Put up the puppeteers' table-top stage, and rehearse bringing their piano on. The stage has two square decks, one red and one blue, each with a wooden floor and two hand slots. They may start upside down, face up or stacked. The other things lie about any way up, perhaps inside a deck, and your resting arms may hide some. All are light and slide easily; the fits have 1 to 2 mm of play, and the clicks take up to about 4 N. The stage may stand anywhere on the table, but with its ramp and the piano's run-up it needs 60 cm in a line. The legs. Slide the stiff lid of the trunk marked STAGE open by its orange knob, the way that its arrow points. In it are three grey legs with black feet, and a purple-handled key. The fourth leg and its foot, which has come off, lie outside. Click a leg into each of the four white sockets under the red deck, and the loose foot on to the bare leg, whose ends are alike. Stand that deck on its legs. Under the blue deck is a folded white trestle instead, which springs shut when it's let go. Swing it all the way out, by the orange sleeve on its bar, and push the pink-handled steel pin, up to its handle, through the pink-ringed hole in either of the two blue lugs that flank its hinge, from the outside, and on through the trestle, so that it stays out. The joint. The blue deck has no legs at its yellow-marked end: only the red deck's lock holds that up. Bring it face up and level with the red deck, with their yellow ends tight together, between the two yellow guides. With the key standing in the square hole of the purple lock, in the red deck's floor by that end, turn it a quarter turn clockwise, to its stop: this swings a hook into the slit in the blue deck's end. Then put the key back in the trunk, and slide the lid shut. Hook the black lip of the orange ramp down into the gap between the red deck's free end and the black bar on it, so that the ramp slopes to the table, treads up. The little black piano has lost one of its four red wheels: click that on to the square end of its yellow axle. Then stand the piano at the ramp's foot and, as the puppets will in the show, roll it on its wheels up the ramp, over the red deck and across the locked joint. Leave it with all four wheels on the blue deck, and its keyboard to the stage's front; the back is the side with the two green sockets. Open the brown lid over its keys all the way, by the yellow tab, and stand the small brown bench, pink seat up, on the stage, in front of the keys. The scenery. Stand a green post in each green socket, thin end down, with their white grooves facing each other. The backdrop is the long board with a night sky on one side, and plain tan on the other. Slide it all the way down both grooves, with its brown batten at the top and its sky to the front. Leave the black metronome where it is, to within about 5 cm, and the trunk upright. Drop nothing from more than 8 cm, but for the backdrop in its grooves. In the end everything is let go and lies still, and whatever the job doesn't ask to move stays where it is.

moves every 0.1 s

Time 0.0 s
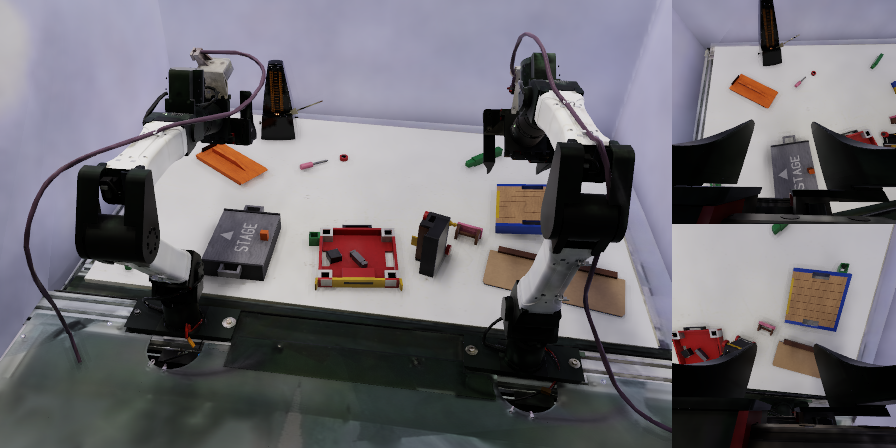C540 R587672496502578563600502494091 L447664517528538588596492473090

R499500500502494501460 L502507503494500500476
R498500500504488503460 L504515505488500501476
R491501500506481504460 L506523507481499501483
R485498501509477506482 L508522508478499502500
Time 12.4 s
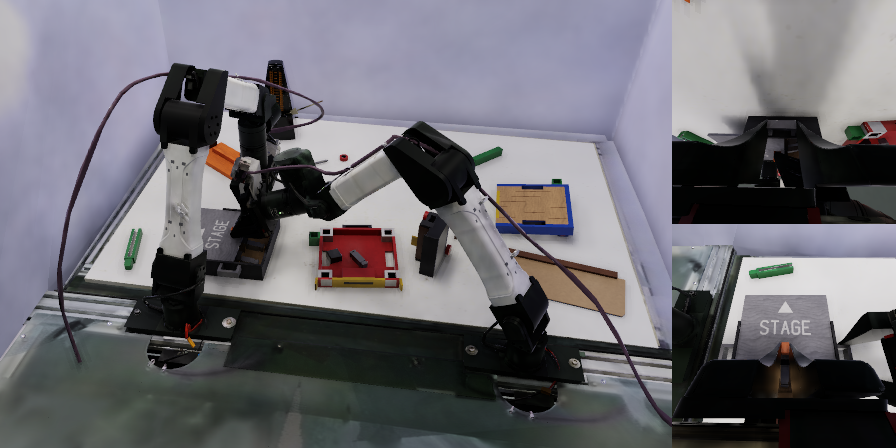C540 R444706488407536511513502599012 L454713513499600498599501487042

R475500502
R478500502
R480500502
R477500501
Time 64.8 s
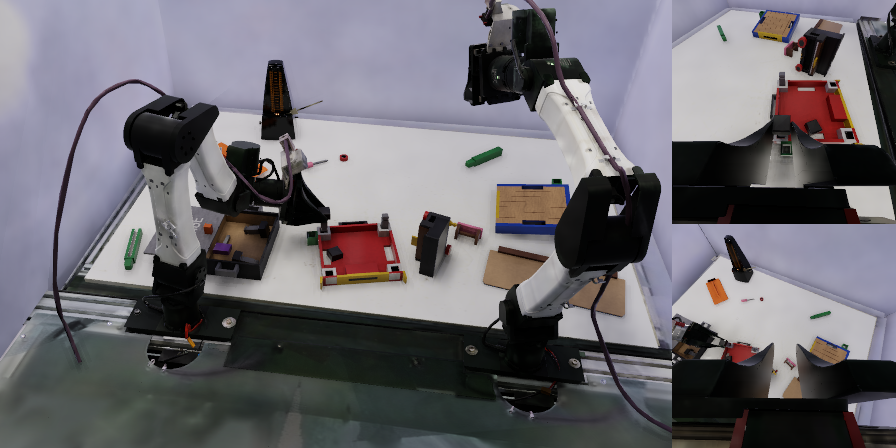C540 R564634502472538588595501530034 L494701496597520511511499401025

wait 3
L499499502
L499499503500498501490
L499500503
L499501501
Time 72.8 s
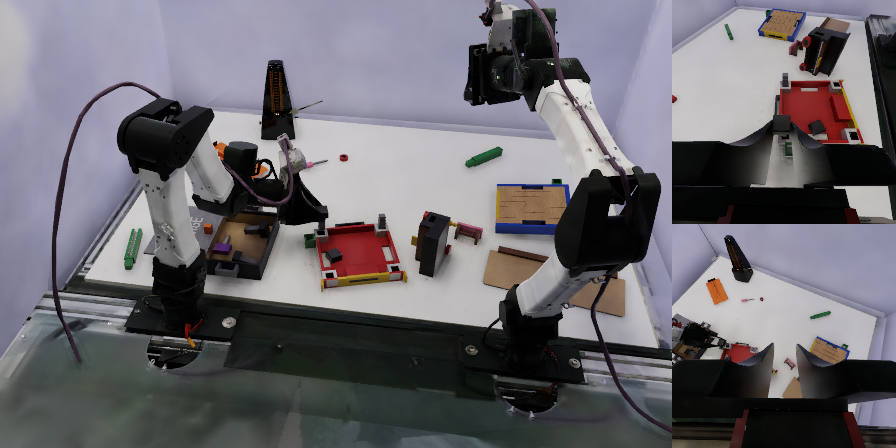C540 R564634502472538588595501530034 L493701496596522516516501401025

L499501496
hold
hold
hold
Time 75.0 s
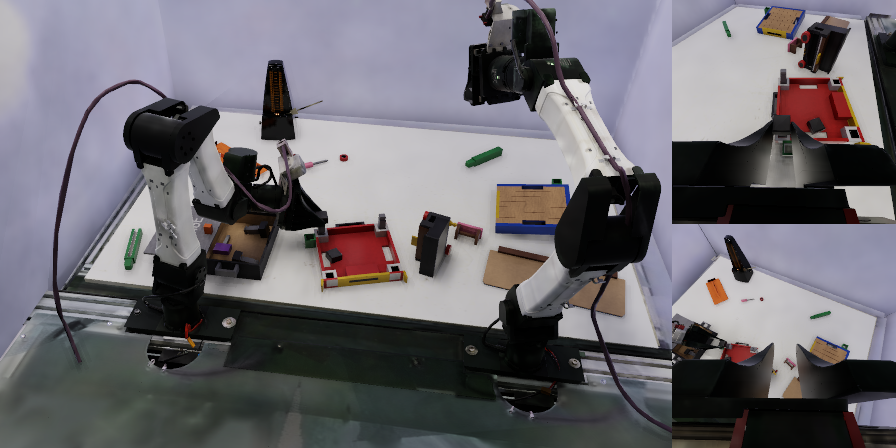C540 R564634502472538588595501530034 L493703495597521516516500401025

L499502500
L500502500
L500502500
hold
hold
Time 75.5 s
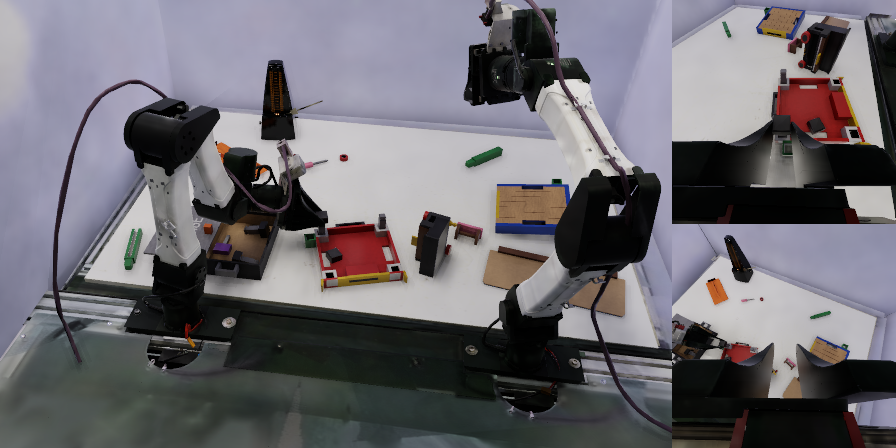C540 R564634502472538588595501530034 L493703495597521516516500401025

L499502500
L499502500
hold
hold
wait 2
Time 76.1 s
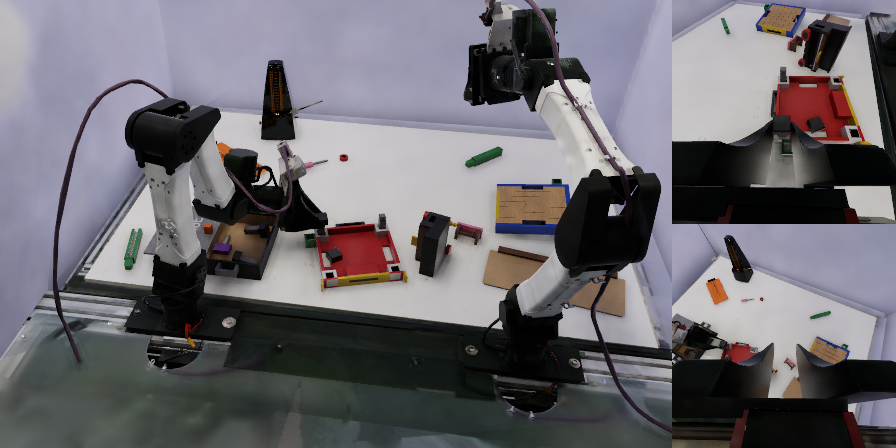C540 R564634502472538588595501530034 L493704495596522516516499401025

hold
L500502500
L500505500
L500508500
L500509500
L500509500502500499490
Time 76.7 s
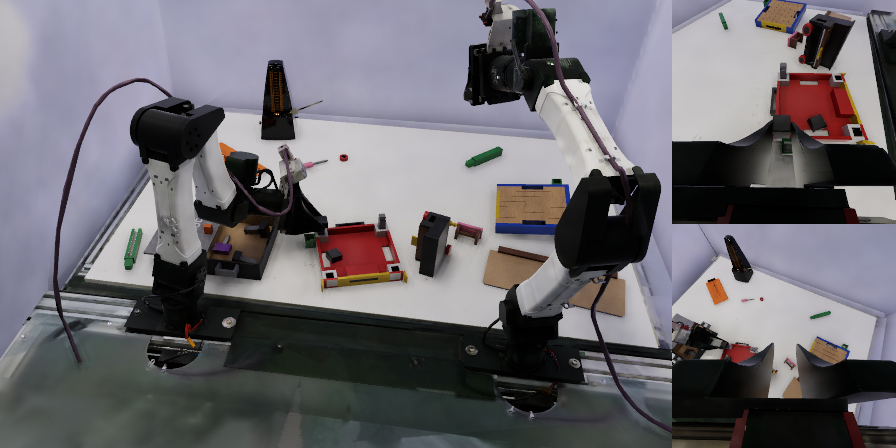C540 R564634502472538588595501530034 L493706495596522515516498401025

L500508500
L500508499
L499508499
L498508499
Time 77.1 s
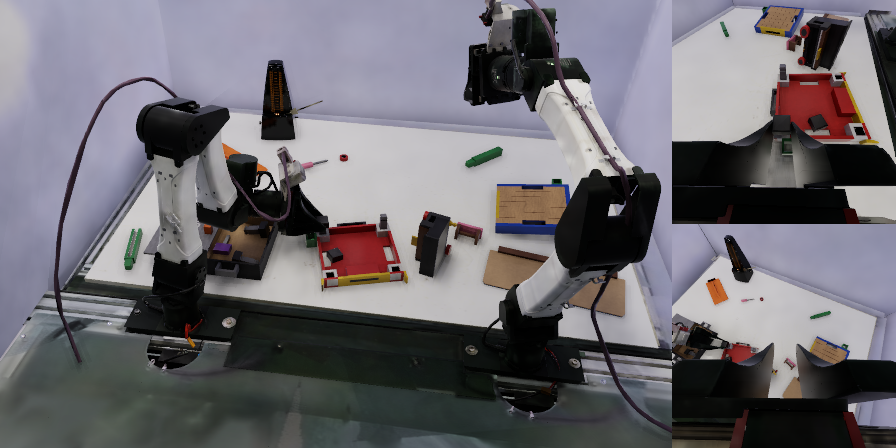C540 R564634502472538588595501530034 L493706495597519514514502401025

L498508499498498502490
L498508499498498502490
L498508499497498502490
L498508499497498502490
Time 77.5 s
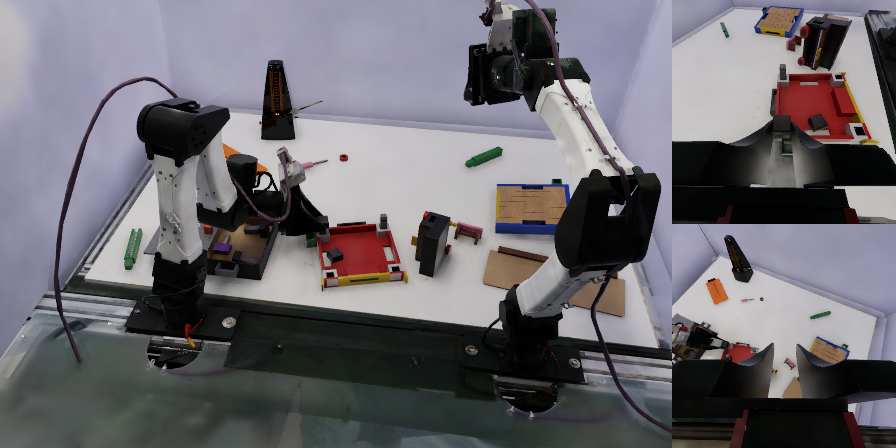C540 R564634502472538588595501530034 L493706495597519514514502401025

L498508499497498502490
L498508499497498502490
L498508499497498502490
L498508500497498502490
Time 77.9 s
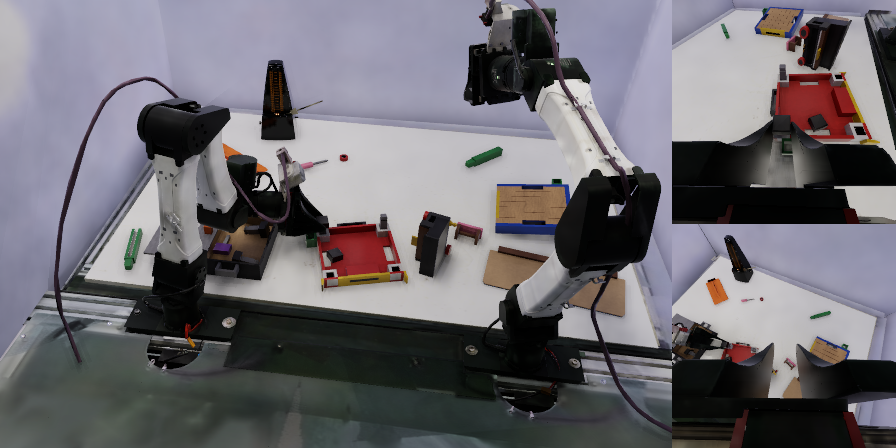C540 R564634502472538588595501530034 L493706495597519515514503401025

L498508500497498502490
L498508500496498502490
L498508500496498502490
L499504500498499501515
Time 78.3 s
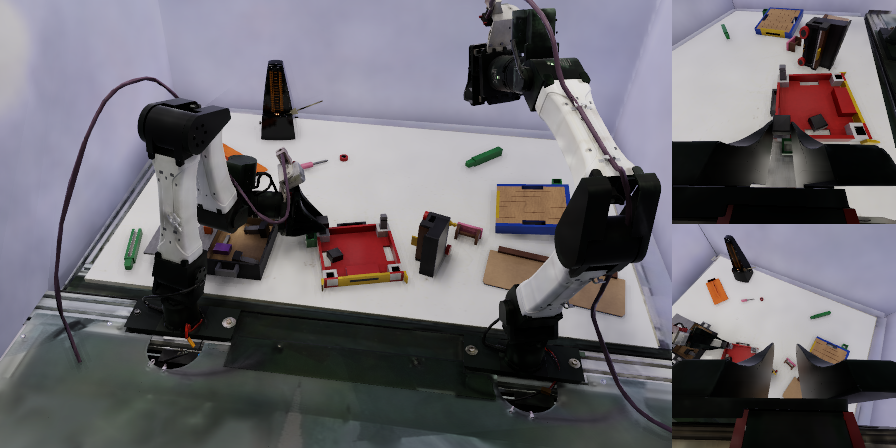C540 R564634502472538588595501530034 L493706495597518515514503401026

L500500500500500500515
L500500500500500500513
L503491501504502498500
L504486502506503497500
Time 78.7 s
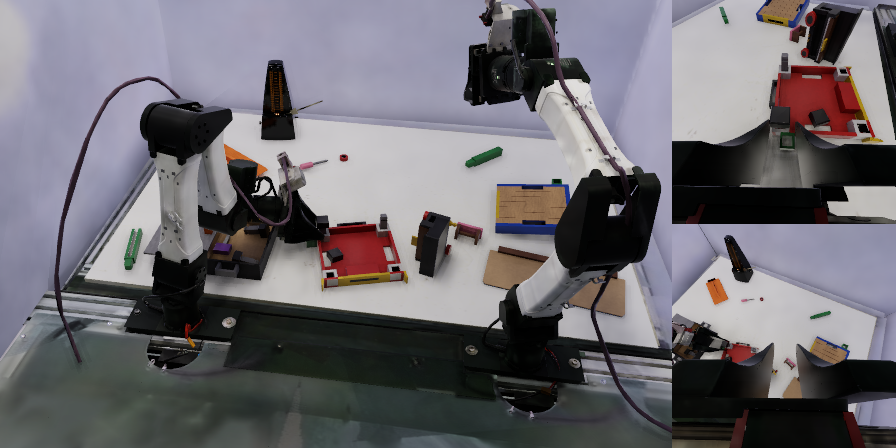C540 R564634502472538588595501530034 L492710495596523517518499402039

L504486501506503496500
L495484500506504496500
L486481500506504496500
L473477499506504496500
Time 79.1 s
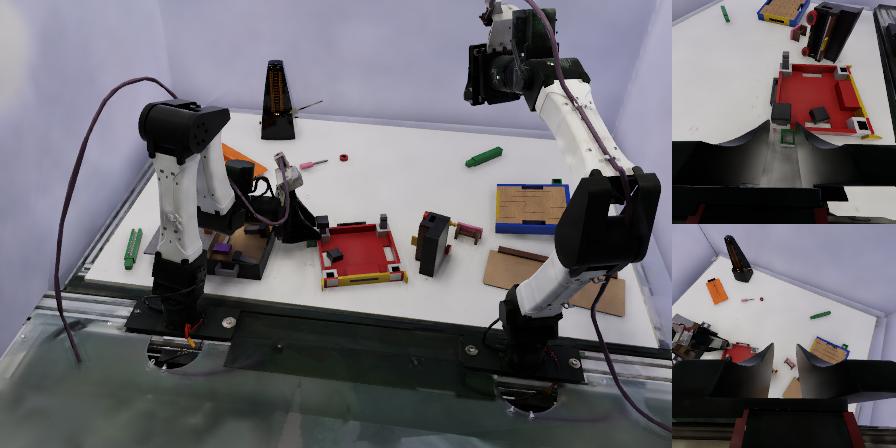C540 R564634502472538588595501530034 L490710495596523518519498402039

L463475497506505497500
L467475493506507497500
L474476490501504497500
L480478489496500497500
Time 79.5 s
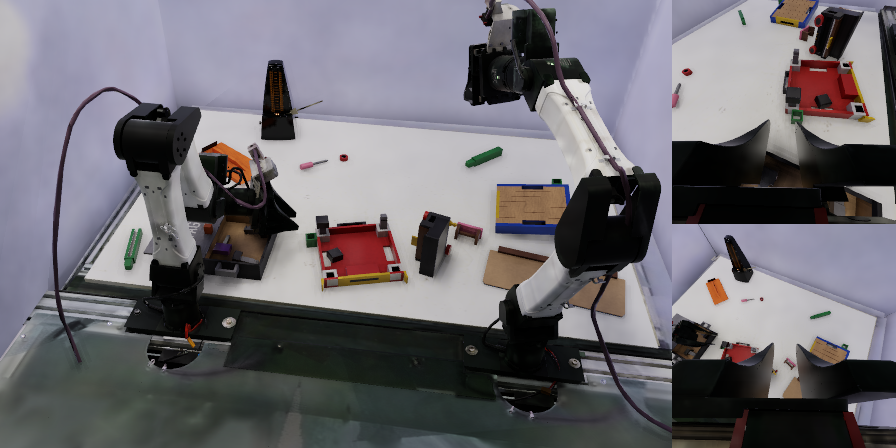C540 R564634502472538588595501530034 L477705496595522523524500403039

L487480491492494497500
L491483494489488496500
L495488495485484496500
L495490500483480496500
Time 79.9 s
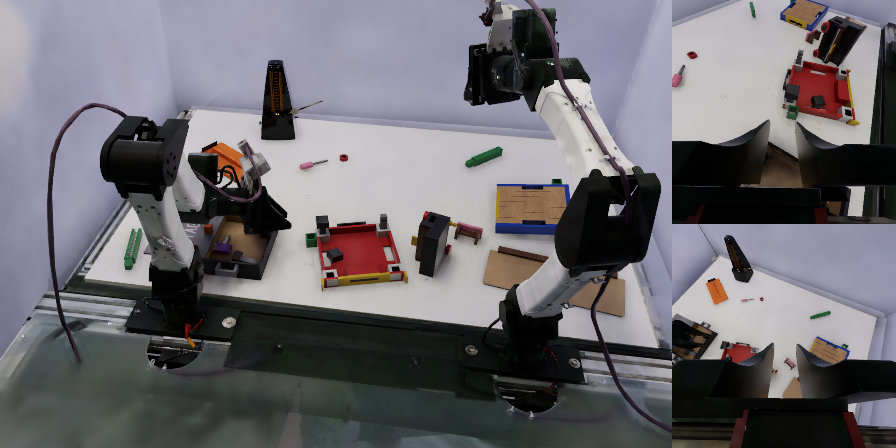C540 R564634502472538588595501530034 L474703494591525532536489407039

L495487505485478497500
L496486506485478497500
L495488506484477497500
L494491505483476497500
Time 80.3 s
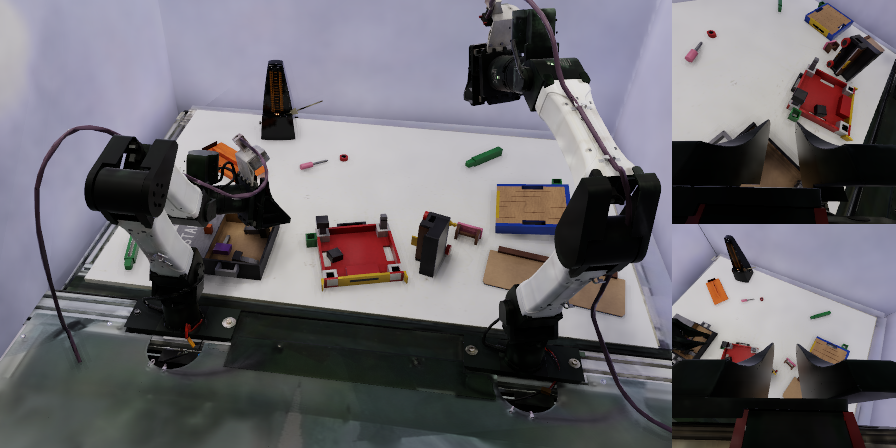C540 R564634502472538588595501530034 L472700495583529548555477419039

L493494504482476497500
L492495504482475497500
L492495505482475497500
L492493506483475496500
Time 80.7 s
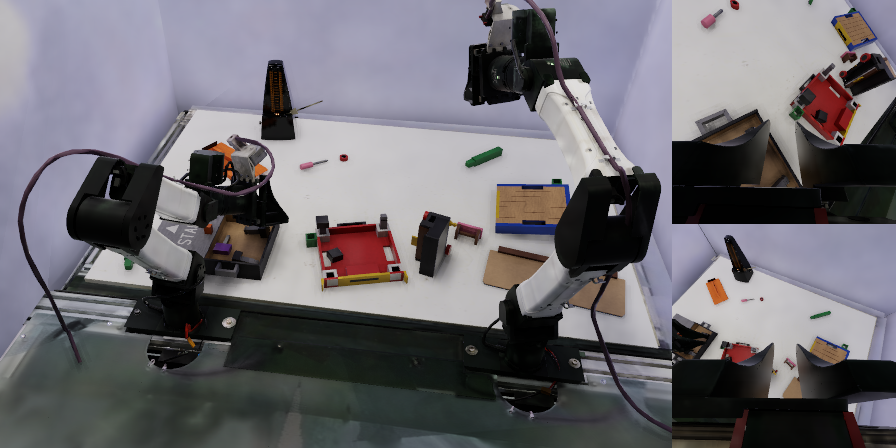C540 R564634502472538588595501530034 L470702494570540559571464439039

L492490508485475496500
L492484511486474496500
L493480513488474496500
L493478514489474496500
